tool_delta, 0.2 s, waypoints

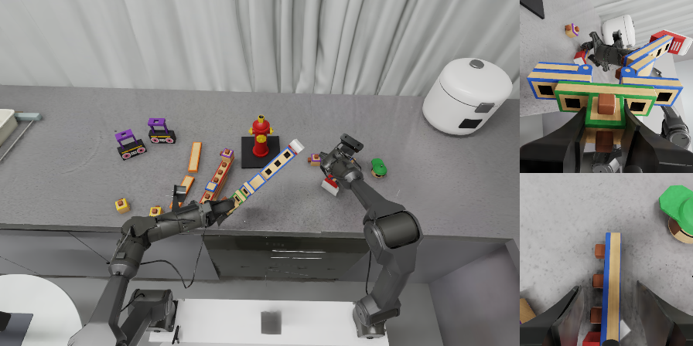R 287 837 574, 36 81 46, 77 2 -64, 50. L -78 687 351, 88 20 43, 31 -93 -20, 31. Camera 870, 0 83 55, 100 0 0

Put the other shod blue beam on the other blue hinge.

R505501513498500502501 L501500500500500500469
